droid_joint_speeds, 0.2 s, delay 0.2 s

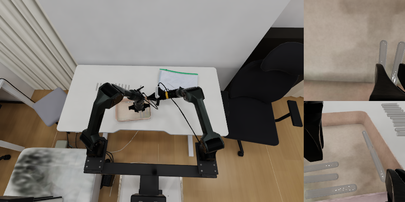R joints 17 162 -97 -84 -65 29, 392 35 54, -2 94 -35, 100 1 -1, 4. L joints -40 128 -64 14 29 -63, 285 94 55, 4 3 -100, 19 -98 -2, 20. Camera -187 -24 1106, 47 3 -88, 4 -100 -1

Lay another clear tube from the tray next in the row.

[0.00, 0.00, 0.00, 0.00, 0.00, 0.00, 0.97, -0.01, 0.03, 0.01, 0.02, -0.05, -0.03, 0.81]
